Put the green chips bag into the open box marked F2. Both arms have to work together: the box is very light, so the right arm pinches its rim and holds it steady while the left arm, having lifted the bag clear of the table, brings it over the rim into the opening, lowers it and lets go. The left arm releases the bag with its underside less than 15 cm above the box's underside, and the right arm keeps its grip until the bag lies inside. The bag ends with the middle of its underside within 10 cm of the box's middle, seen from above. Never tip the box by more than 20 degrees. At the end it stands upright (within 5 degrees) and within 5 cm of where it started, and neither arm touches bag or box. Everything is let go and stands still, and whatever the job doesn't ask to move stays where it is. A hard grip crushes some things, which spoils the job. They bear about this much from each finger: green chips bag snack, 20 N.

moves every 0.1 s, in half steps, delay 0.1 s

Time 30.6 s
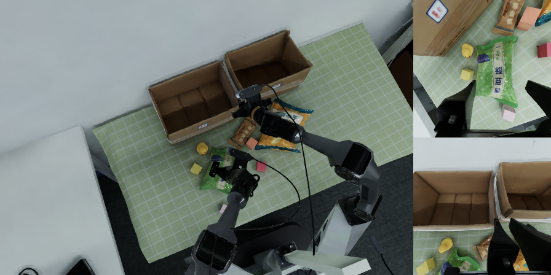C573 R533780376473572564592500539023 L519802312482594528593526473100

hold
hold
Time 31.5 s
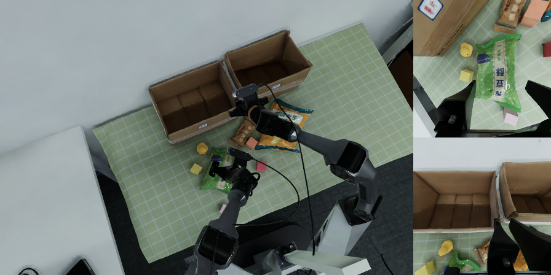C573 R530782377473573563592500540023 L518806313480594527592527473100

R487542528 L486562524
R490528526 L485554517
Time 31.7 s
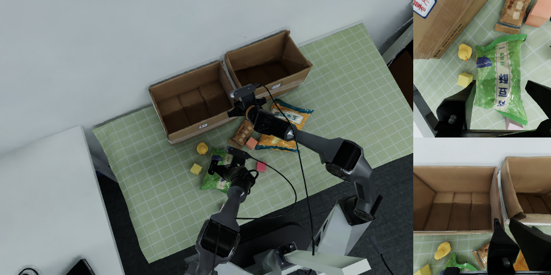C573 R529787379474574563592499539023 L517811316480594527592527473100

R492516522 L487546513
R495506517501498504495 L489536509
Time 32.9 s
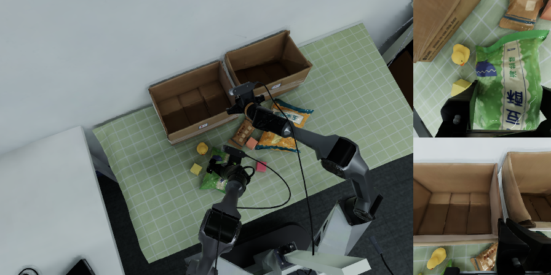C573 R529790382474574562592499540007 L515820319481594528593527473093

L497504497
L499504496498500501507
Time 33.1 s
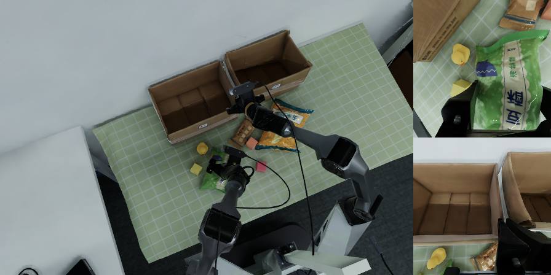C573 R529790383473574562592499540007 L515820319481594528593527473092

R499500498501500502495 L499502496
R499500498500500500495 L499500496
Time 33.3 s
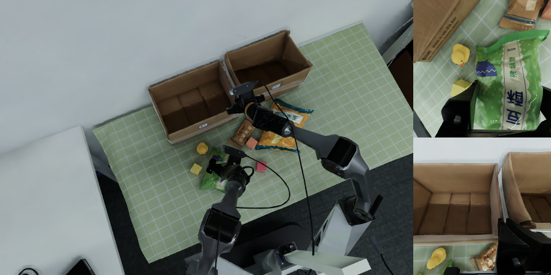C573 R529790383473574562592500540007 L515820319481594528593527473092

R499500498500500500495 L499490496
R499500498500500500507 L499480496
L497452500
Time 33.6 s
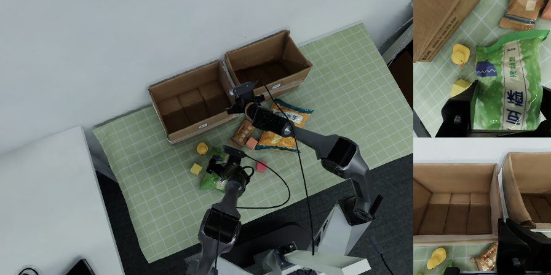C573 R529790383473574562592500540007 L515820319481594528593527473092

L497424503502502499500
L489392512502508496500
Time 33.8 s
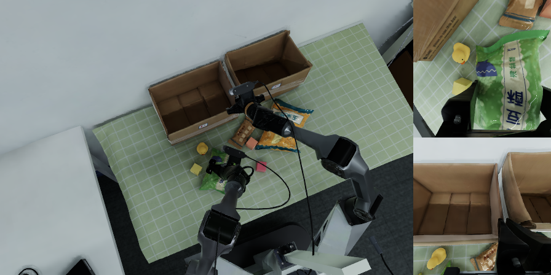C573 R529790383473574562592500540007 L514818318481594527592527472092

L483370524505514493500
L482382525505514493500
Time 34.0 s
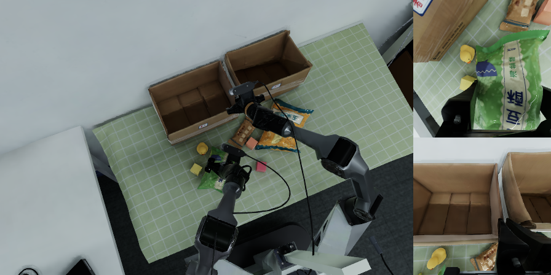C573 R529790383473574562592500540007 L513810318482595527592526470092

L485402520503512495500
L493438513505508496500
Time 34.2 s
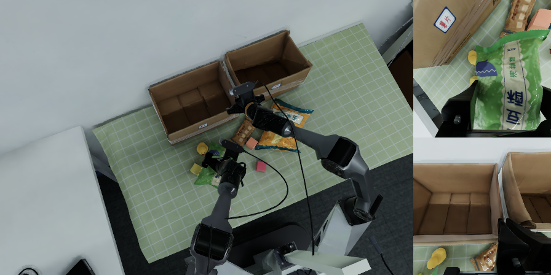C573 R529790383473574562592500540007 L511801320485595527591524466092

L500462510503504497500
L505474509
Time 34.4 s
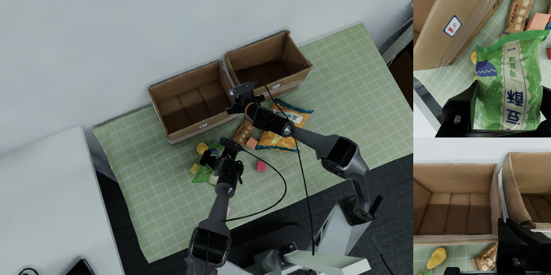C573 R529790383473574562592500540007 L510798320486595527590524464092

L506476511
L504476512506500498500
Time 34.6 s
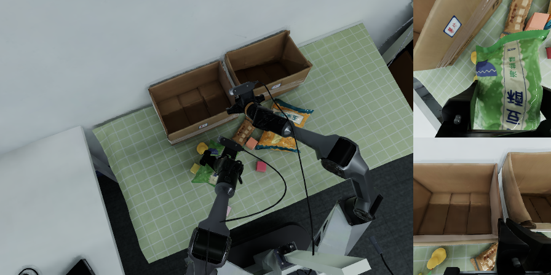C573 R529790383473574562592500540007 L510798320486595526590524463092

L504478512506500498500
L505482509
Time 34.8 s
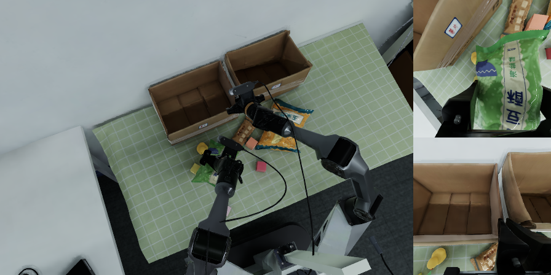C573 R529790383473574562592500540007 L510797320486595527590524463092

L502488506
L501492502
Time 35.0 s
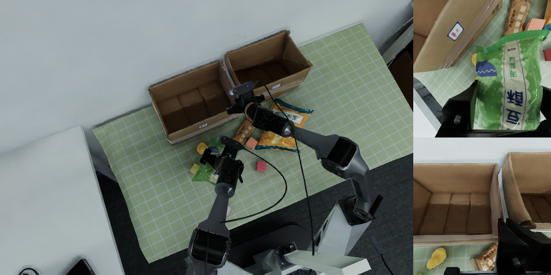C573 R529790383473574562592500540007 L510796321487595528590524464092

hold
hold
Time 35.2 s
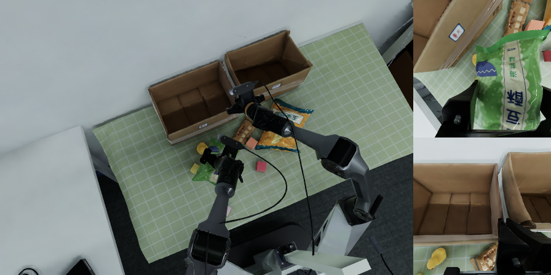C573 R529790383473574562592500540007 L511795321487595529590524464092

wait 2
L494486505503504497500
L489474509505506496500
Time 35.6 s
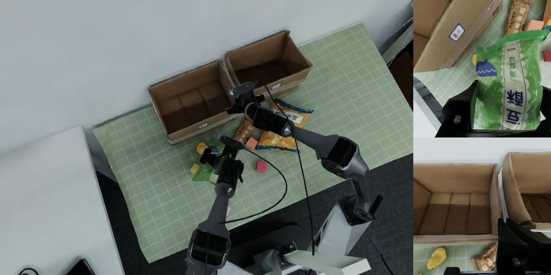C573 R529790383473574562592500540007 L510795321487595529590523464092

L472442520511516494500
L461416529515522493500
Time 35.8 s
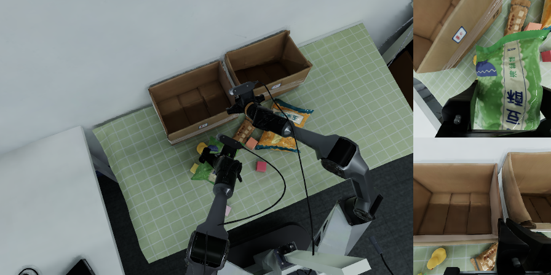C573 R529790383473574562592500540007 L510794322488595530590523463092

L444398545519528492500
L434394558524530491500
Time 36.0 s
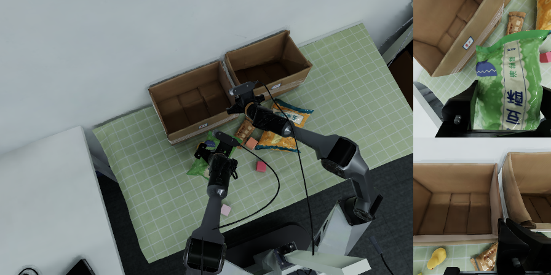C573 R529790383473574562592500540007 L506785325493593535588522458092

L424406577525530493500
L421418590526528494500
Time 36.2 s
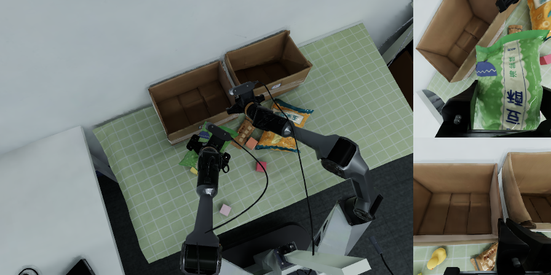C573 R529790383473574562592500540007 L501778329498591540586522454092

L421432603526526497500
L423446608524524498500
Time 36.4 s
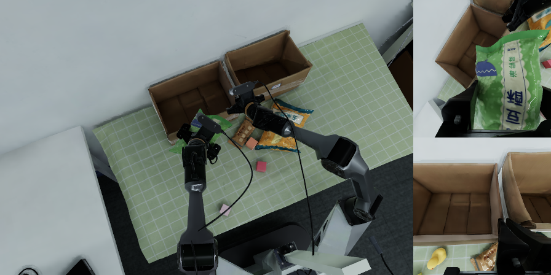C573 R529790383473574562592500540007 L494769337503587548582525449092

L431458612524524498500
L439464616526522500500
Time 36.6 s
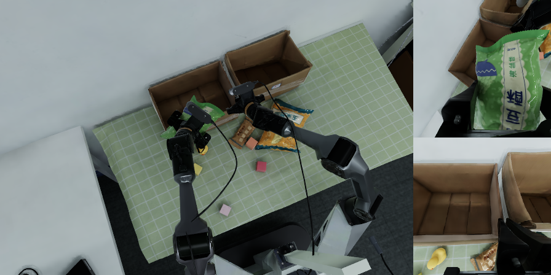C573 R529790383473574562592500540007 L486763349508582556578530445092

L457480615524522501500
L471492614521522501500
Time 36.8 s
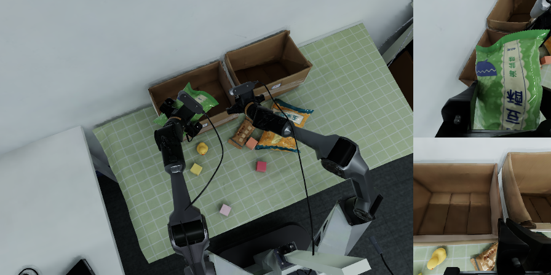C573 R529790383473574562592500540007 L481759359512578562575534443092

L490520608517524502500
L503544606515526503500
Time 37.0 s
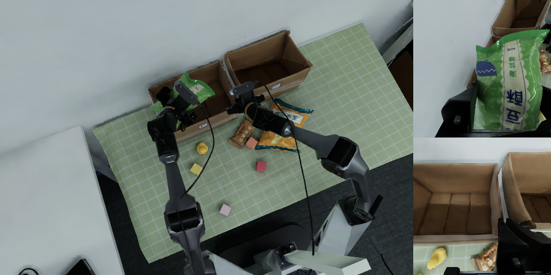C573 R529790383473574562592500540007 L478759369515573566570539441092

L515586588507528505500
L525620572498530507500
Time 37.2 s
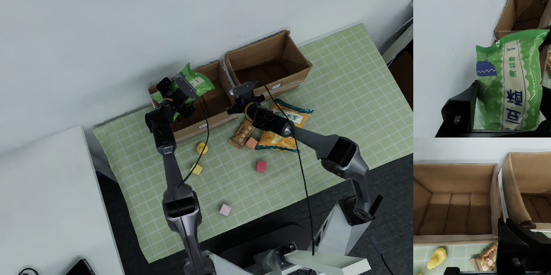C573 R529790383473574562592500540007 L478761375519571568567542438092

L523644551491528508500
L520656535488524507500
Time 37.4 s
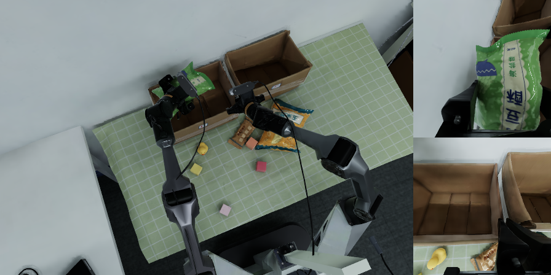C573 R529790383473574562592500540007 L478773383523572566559543432092

L515654521488520507500
L508648517491518508500
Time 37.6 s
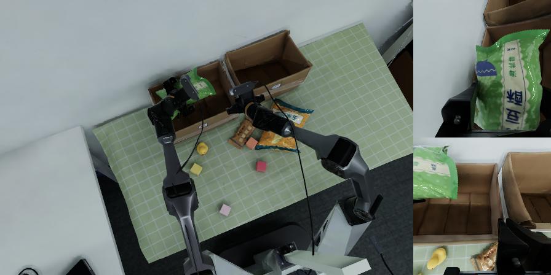C573 R529790383473574562592500540007 L480786385526575561553541426092

L503626513492514506500
L500606510494510505500
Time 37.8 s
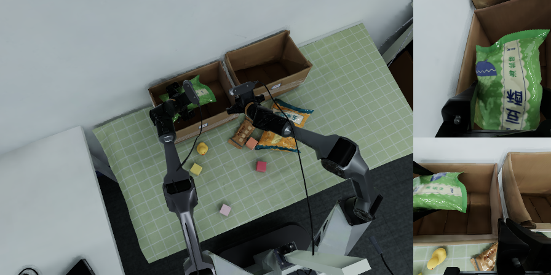C573 R529790383473574562592500540007 L480799385527578556548539422092

L502574506497504503500
L504552502497502500500
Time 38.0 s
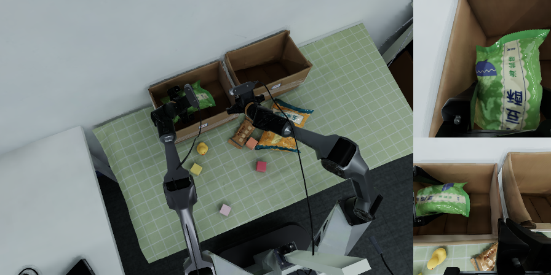C573 R529790383473574562592500540007 L480808385528580554546538420092

L504530502
L506522501497498497500
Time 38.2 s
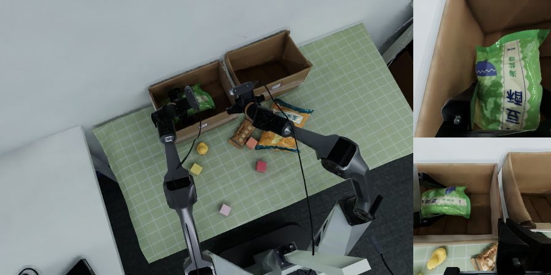C573 R529790383473574562592500540007 L480811385528580553545538419092

L506516501497498497514
L506514501497498497508
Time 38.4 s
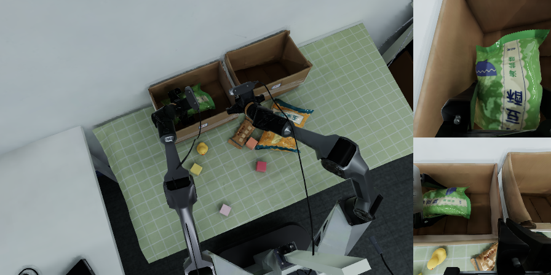C573 R529790383473574562592500540007 L480811385528580553545538419093

L506510501497498497505
L506508501
